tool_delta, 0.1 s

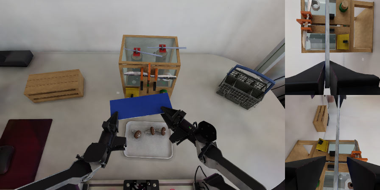R 92 595 285, -74 1 67, 0 -100 2, 41. L -105 592 267, 21 2 98, 0 100 -2, 6. Camera 848, 1 85 52, 100 -1 0

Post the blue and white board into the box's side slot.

R501501508499500501485 L500500500500500500494
